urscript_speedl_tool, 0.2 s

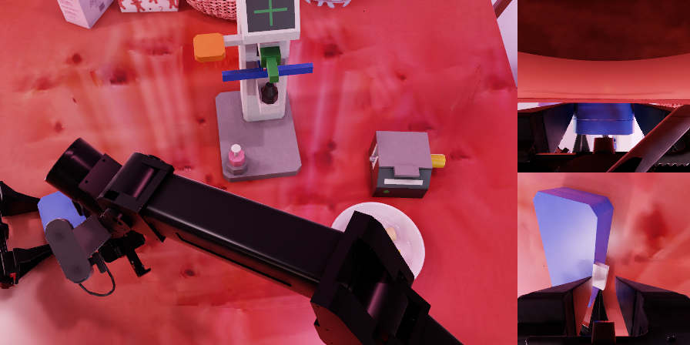R -227 668 278, -44 88 19, 48 41 -77, 27. L -316 702 296, 83 43 36, -40 1 92, 72. Camera 711, 0 88 48, 100 0 0

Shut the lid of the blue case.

speedl(in_tool([0.001, -0.001, -0.002, 0.01, 0.00, 0.02]), a=5) # right
rq_move(179) # right
speedl(in_tool([0.000, 0.000, 0.000, 0.00, 0.00, 0.00]), a=5) # left
rq_move(80) # left
